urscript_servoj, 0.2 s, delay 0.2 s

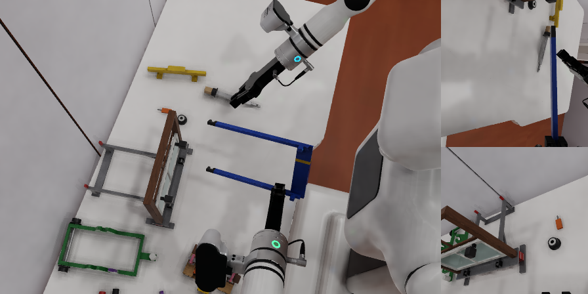R joints 1 72 42 99 -73 7 -16, 324 -186 94, 57 53 -63, 12 -80 -58, 15. L joints -53 -54 2 -121 -45 -12 74, 186 22 189, 2 -81 -59, 13 -58 80, 6. Camera 227 260 949, 11 -36 -93, -96 -29 0
servoj([0.0155, 1.2632, 0.7336, 1.7296, -1.2685, 0.1188, -0.2812]) # right
rq_move(192) # right
servoj([-0.9309, -0.9440, 0.0289, -2.1035, -0.7872, -0.2151, 1.2889]) # left
rq_move(231) # left

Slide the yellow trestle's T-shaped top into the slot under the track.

servoj([0.5256, 1.0959, 0.0964, 1.7407, -0.8276, -0.4491, -0.5124]) # right
servoj([-1.0874, -0.9740, -0.1333, -2.2619, -0.8781, 0.3136, 1.1630]) # left
rq_move(255) # left
